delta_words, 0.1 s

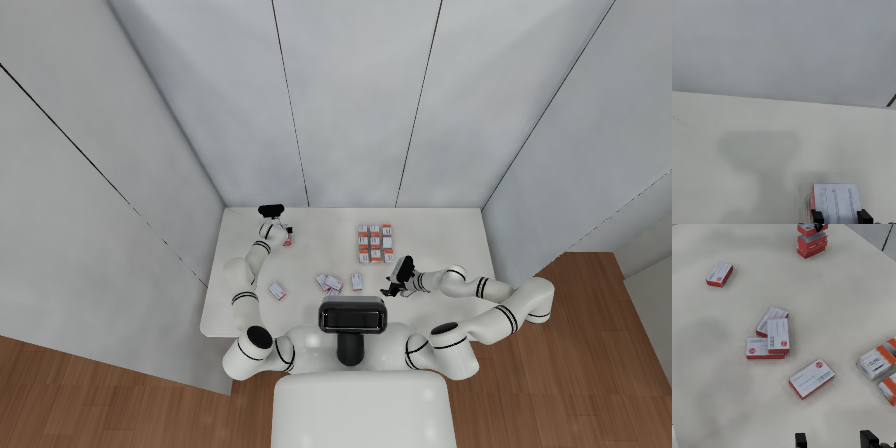R 160 1238 451, -48 84 25, 46 0 89, 49. L -256 1319 728, -5 87 50, 100 0 9, 31. Camera 1396, -2 87 50, 100 2 0

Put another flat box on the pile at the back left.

R tipaway 0 open 1 L right 3 down 7 tipaway 0 close 11
